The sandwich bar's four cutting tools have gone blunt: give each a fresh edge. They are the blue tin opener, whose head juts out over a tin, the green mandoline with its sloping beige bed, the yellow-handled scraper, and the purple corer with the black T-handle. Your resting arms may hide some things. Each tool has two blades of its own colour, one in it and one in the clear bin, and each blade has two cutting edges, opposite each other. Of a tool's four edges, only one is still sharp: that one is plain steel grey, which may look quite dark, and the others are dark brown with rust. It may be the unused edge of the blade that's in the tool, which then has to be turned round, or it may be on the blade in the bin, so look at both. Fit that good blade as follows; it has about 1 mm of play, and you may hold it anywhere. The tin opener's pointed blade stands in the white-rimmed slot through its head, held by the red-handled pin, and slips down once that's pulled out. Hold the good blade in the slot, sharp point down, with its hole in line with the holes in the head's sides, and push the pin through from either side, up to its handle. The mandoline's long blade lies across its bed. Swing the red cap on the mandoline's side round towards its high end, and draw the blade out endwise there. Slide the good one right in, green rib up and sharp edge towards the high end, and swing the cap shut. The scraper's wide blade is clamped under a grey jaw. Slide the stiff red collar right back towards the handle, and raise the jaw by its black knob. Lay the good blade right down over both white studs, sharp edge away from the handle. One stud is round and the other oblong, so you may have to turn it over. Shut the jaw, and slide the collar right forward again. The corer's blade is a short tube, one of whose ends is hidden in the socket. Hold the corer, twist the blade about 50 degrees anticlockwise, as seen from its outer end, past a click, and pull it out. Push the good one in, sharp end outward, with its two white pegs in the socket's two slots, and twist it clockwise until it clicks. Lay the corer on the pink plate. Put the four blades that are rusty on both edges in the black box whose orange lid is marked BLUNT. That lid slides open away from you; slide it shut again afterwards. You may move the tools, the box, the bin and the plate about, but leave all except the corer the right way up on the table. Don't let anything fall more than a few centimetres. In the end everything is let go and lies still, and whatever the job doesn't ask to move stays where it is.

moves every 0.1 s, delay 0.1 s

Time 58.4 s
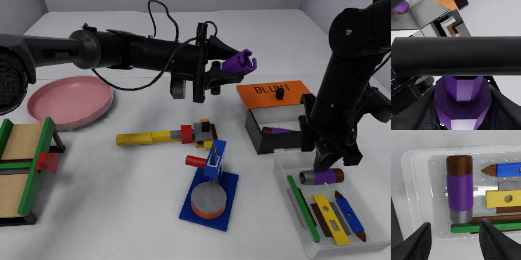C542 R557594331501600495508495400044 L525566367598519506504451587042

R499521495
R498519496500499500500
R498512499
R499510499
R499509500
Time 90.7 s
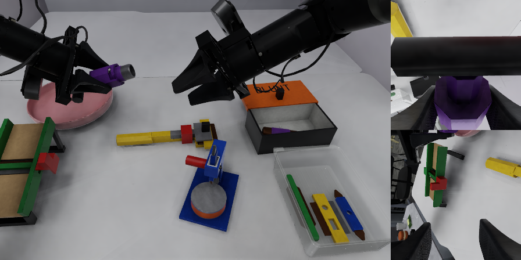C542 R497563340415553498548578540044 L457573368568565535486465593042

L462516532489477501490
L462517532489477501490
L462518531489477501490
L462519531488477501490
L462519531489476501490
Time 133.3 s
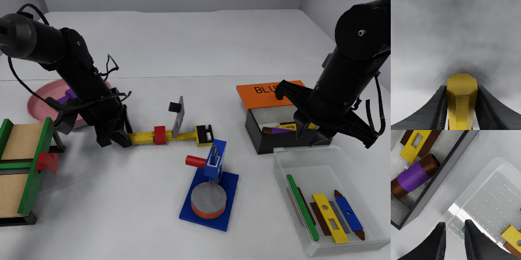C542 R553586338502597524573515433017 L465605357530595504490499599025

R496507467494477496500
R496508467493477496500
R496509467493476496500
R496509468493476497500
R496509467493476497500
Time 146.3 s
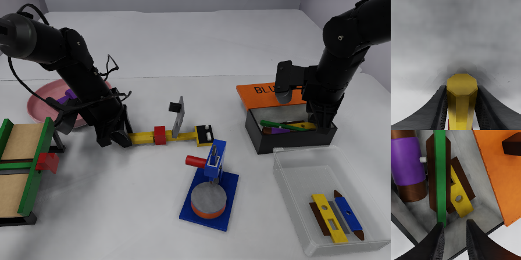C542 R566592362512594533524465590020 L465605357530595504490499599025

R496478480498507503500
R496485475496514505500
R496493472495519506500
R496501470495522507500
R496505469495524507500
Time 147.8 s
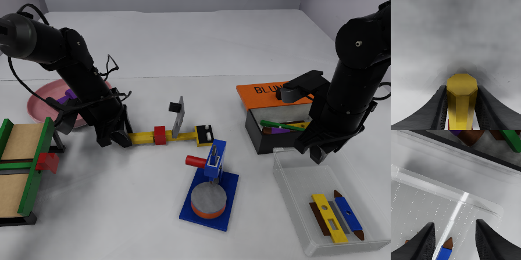C542 R562593333509599510588487546037 L465605357530595504490499599025

R497502480497518506500
R497501483497515505500
R497501485498513504500
R498501486498512504500
R498501487498511504500
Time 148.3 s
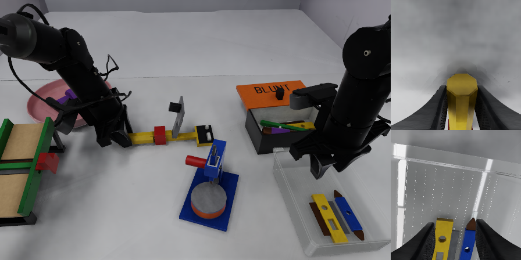C542 R561594325505600503596494526037 L465605357530595504490499599025

R498500492499508503500
R499500493499508503500
R499500493499508503500
R499500492499509504500
R499500493500508503500
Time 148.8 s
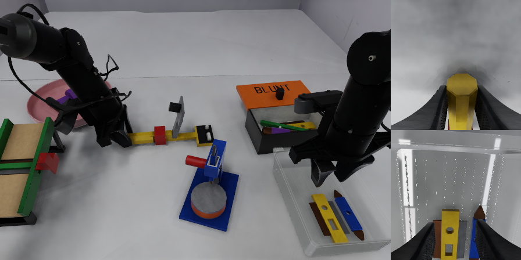C542 R560595321503600500599497516037 L465605357530595504490499599025

R499499496500506502500
R500498498500504502500
R499498499
R500498499
R500498499
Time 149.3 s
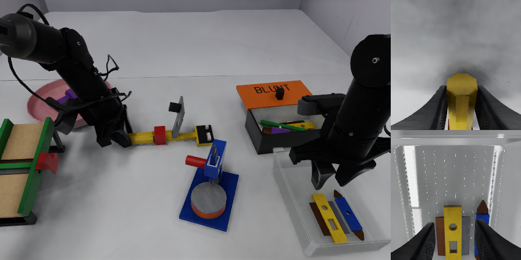C542 R560596320502600500599498511037 L465605357530595504490499599025

hold
hold
hold
hold
hold
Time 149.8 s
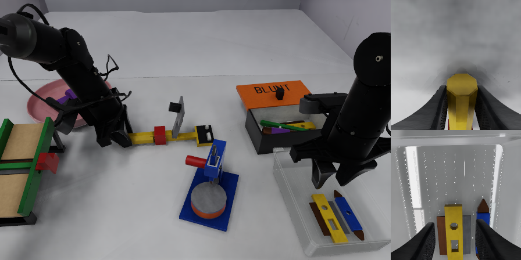C542 R560595320500600500600500509037 L465605357530595504490499599025

R499506500
R497513501
R497519502
R497522502
R497520501
R498513501
R498511501
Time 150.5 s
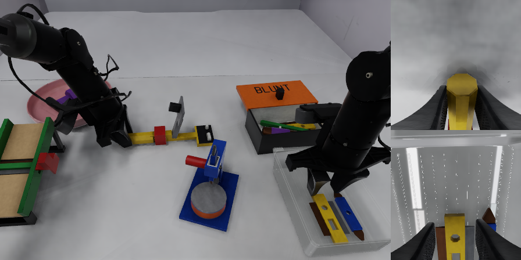C542 R559601320500600500600500509037 L465605357530595504490499599025

R498511501
R499512500
R499513500
R499510500
R499510500
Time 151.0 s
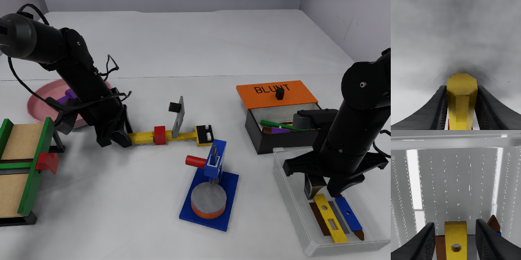C542 R559604321500600500600500509037 L465605357530595504490499599025

R499510500
R499508500
R499506499
R499504499
R500503499
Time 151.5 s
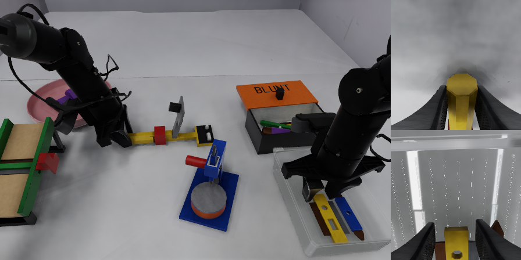C542 R559606321500600501600500509037 L465605357530595504490499599025

R500503499
R500503499
R500503499500499499462
R500502500500500499462
R500501500500499499477
R500501500500499500478
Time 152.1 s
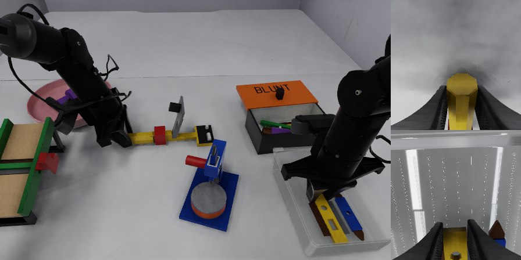C542 R559607321500600500600500508022 L465605357530595504490499599025

R500501500500499500479
R500501500500500500479
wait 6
R500494500
R499488500
R499478500
R499468501
R503460502
R506457504502502500490
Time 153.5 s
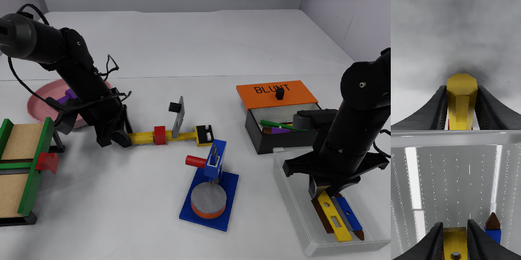C542 R559602320501600500600499509022 L465605357530595504490499599025

R515458509503505501490
R524460515504508501490
R531469522504509501490
R534476526504509501490
R533481527503509501490
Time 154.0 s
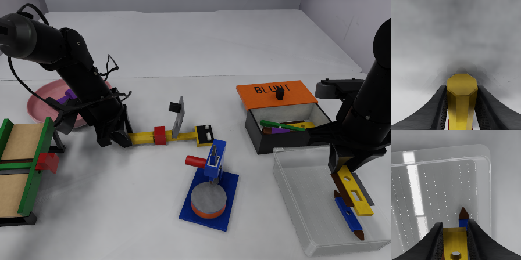C542 R567590326501600504600499501022 L465605357530595504490499599025

R532489528501508500490
R531496528500508501490
R531499529499508501490
R521498520500505501490
R520501519499505501490
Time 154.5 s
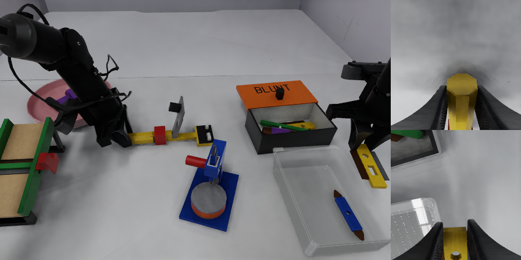C542 R580590338502600506600499490022 L465605357530595504490499599025

R522505521498505501490
R528508527498506501490
R520503518499505501490
R518505516499504501490
R517506515499503501490
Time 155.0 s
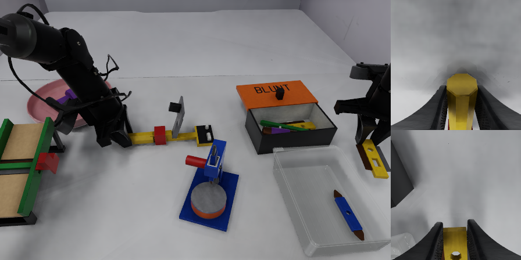C542 R588596346502600503599498484022 L465605357530595504490499599025

R518508516498503501490
R516506514498503501490
R511501510499503501490
R509499508
R508499507500502501490
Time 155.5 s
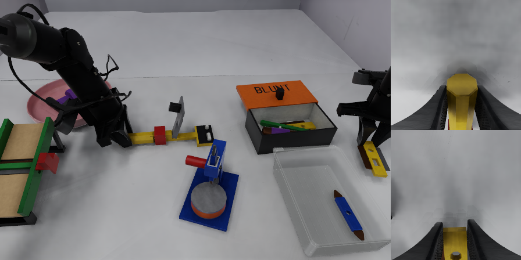C542 R594602351502600501598498481022 L465605357530595504490499599025

R508498506
R507498506500502501490
R507497506
R507497507500502501490
R507496507
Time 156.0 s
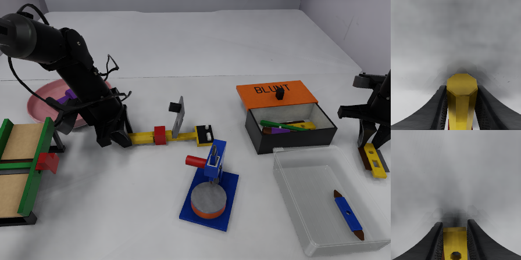C542 R596605352502600499598498480022 L465605357530595504490499599025

R505494505
R503492503
R502491502
R501491502
R501491502
R502490501
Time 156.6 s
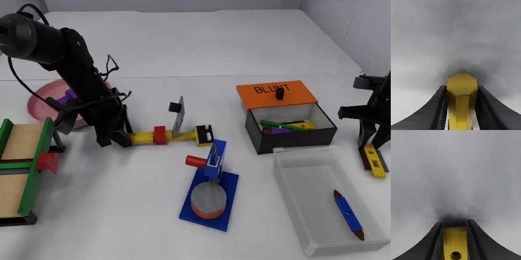C542 R597607354502600499598498479022 L465605357530595504490499599025

R501492501
R501493501
R500495502
R500496502
R500498501
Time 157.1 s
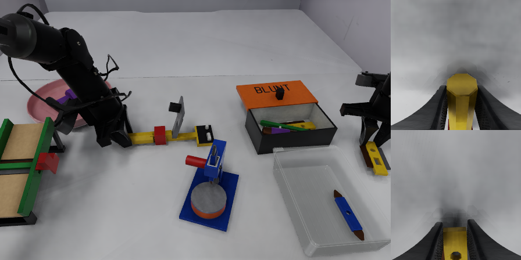C542 R598605354501600499598499478022 L465605357530595504490499599025

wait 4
R500501500
R500503500
R500504500
R500506500
R500508501
R500511500
R500512500
R500513501
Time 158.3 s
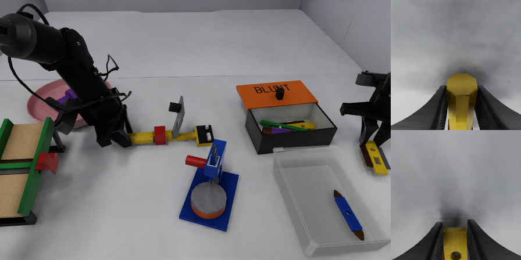C542 R598605354501600499598499478022 L465605357530595504490499599025

R500512500
R500511500501500500490
R500509500
R500508499
R500507498
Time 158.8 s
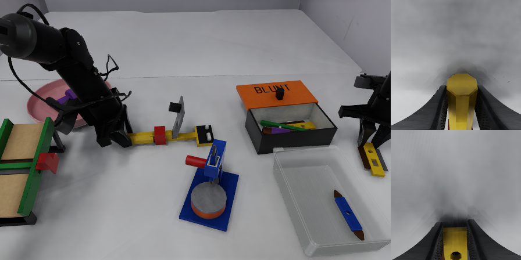C542 R598607355501600500598499478022 L465605357530595504490499599025

R500507497
R499507497
R499506498
R500504499
R500503499
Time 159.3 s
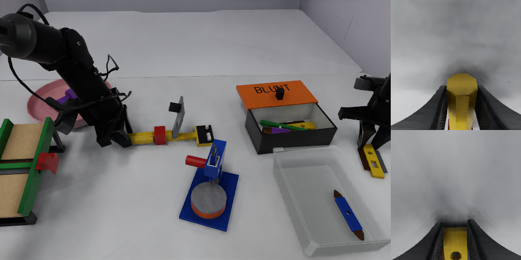C542 R598608354501600500598499478022 L465605357530595504490499599025

R500503499
R500503500
R500500500
hold
hold
hold
R500500500500500500514
R500500500500500500512
R500500500500500500509
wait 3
R498492500
R498485499
R497478492502500500500
R497471487504500499500
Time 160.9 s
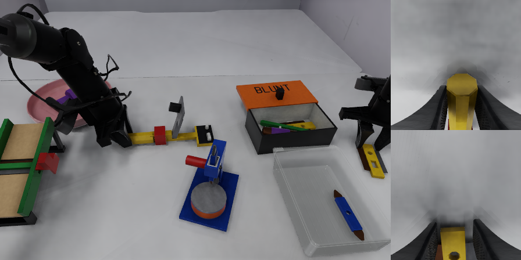C542 R598607354501600501598499478032 L465605357530595504490499599025

R495471476508500498500
R494475468511499497500
R495483476510499498500
R496487479510499497515
R496489482510499497515
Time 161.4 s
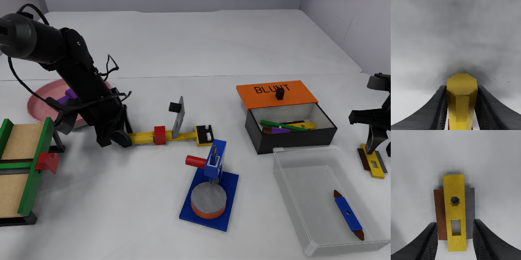C542 R595600343502600508598500478036 L465605357530595504490499599025

R497489481510500497508
R498490484509500498500
R499491491507500498500
R500491493506499498500
R501491494506500498500
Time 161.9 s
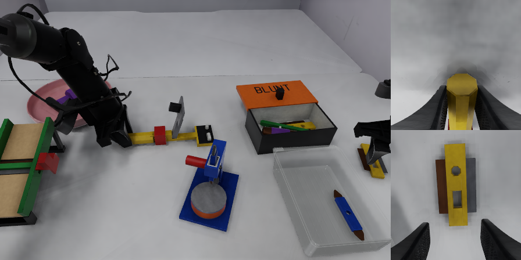C542 R593598335504598517598500479047 L465605357530595504490499599025

R501492494506500498500
R501493494505500498500
R501492495505500498500
R501492494505500498500
R502492495505499498500
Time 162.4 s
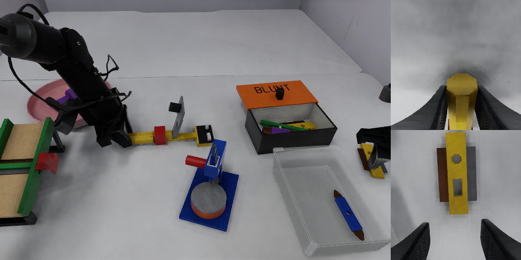C542 R592598331504598522598500479047 L465605357530595504490499599025

R502493498504499498500
R503493501503500499500
R503494502
R503494503
R503494503
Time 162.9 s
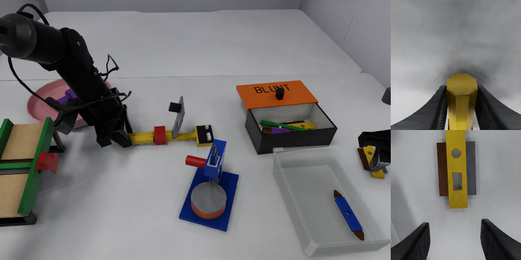C542 R592597330505597523598500479047 L465605357530595504490499599025

R503494502
R503495502
R502497502
R501498501
hold
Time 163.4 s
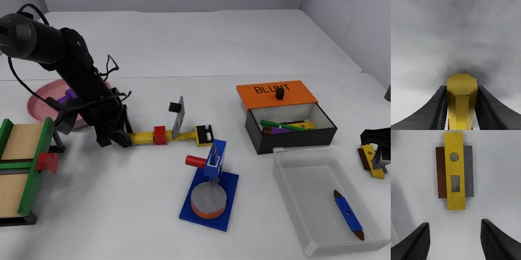C542 R593596330505597525598500479047 L465605357530595504490499599025

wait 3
R501506502
R502512505500499499500
R502518506
R502521506
R502519505
R501513502
R501512501499499500500
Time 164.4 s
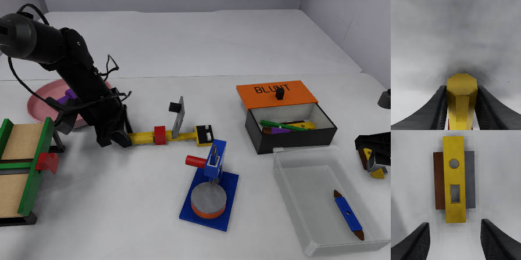C542 R593601333506596526598500480047 L465605357530595504490499599025

R501511501
R501512501
R500512502
R500510501
R500510501
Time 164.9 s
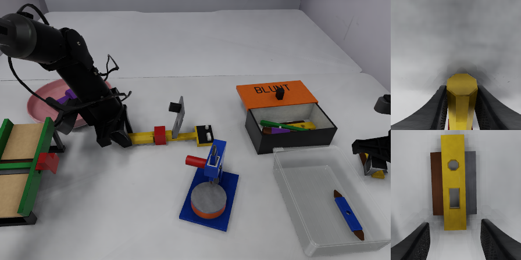C542 R594605333506596526598500480047 L465605357530595504490499599025

R500509502
R500508501
R500506500
R500504500
R500503500
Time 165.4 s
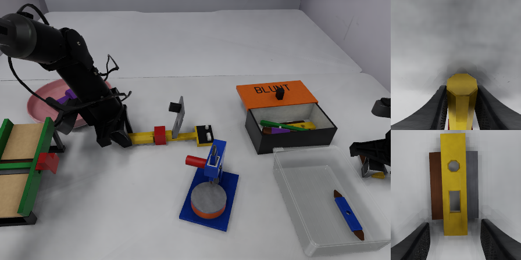C542 R594607334505596526598500480047 L465605357530595504490499599025

R500503499
R500503499
R500503500500500500460
R500502500500500500460
R500501500500500500467
R500501499500500500479
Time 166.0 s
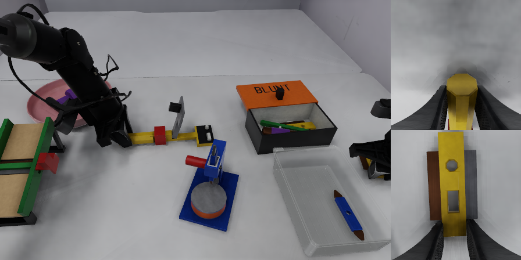C542 R594607334506596526598500481021 L465605357530595504490499599025

R500501499500500500479
R500501499500500500479
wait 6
R499494499
R499487499
R496476496500499500490
R493466494501498500490
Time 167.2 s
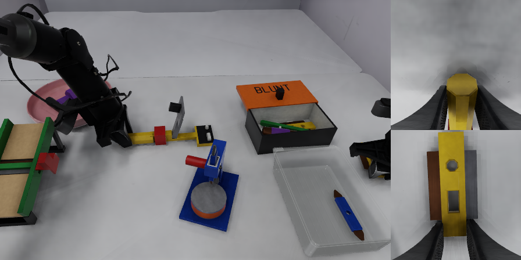C542 R594606334506596526598499481021 L465605357530595504490499599025

R483458489504497500490
R473455484506496500490
R459455481507494501490
R451456481508494502490
R451464488507493502490
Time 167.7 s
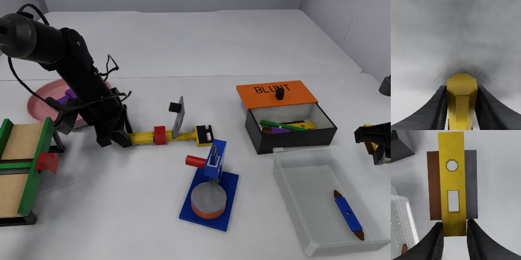C542 R585590329505594534599500486021 L465605357530595504490499599025

R455471495505493502490
R458476499504494502490
R472483500502496501490
R472483508502496501490
R468483514502496501490
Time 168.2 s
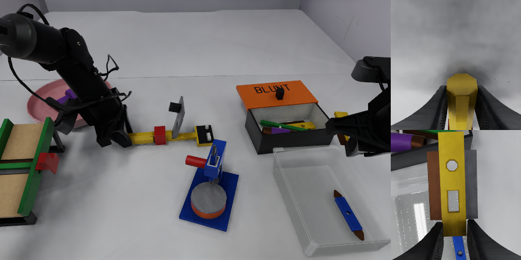C542 R569581327499592539600503495021 L465605357530595504490499599025

R460483518501494502490
R471488514500496501490
R471493515499497501490
R468496517498497500490
R462497521498496500490
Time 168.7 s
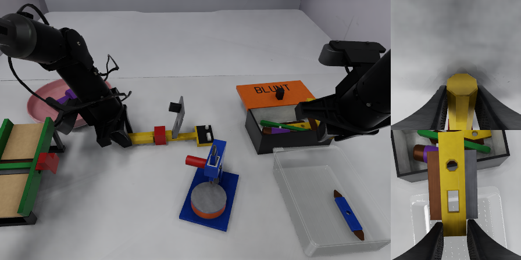C542 R557578332496592539600504501021 L465605357530595504490499599025

R471496516499497500490
R472500516499497500490
R469503517498498499490
R463506520497497499490
R472503515
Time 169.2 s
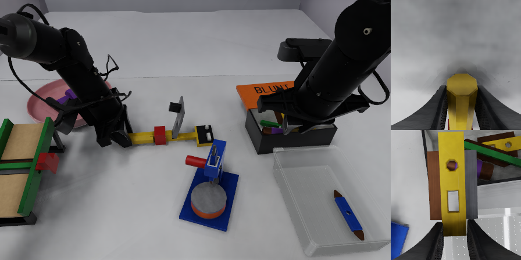C542 R544581340495593536600504505021 L465605357530595504490499599025

R473506514498498499490
R470510515498498499490
R464514517497498498490
R473508513
R476509511498499499490
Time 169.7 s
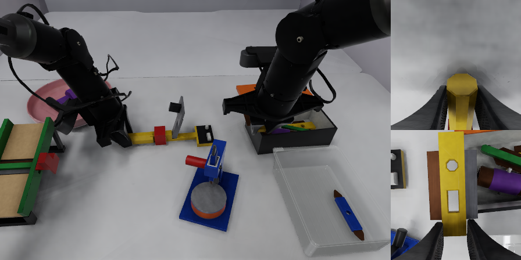C542 R532587346496595532600502508021 L465605357530595504490499599025

R478511511499499499490
R478512511498498498490
R479511509
R484505507
R487503505
